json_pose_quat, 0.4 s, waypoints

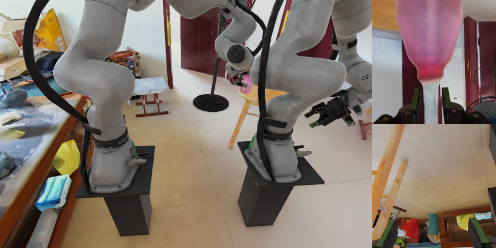R 200 -611 338, 22 60 -77, -94 34 -1, 91. L 433 -353 549, 75 -53 -39, 58 82 0, 31. Camera -524 66 847, 82 -5 -57, -6 -100 0
{"right": {"position": [0.200, -0.611, 0.338], "rotation": [0.281, -0.542, 0.768, 0.195], "gripper": 0.091}, "left": {"position": [0.433, -0.353, 0.549], "rotation": [0.524, 0.252, 0.795, -0.169], "gripper": 0.031}}

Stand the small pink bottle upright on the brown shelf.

{"left": {"position": [0.426, -0.168, 0.518], "rotation": [0.558, 0.093, 0.822, -0.068], "gripper": 0.000}}
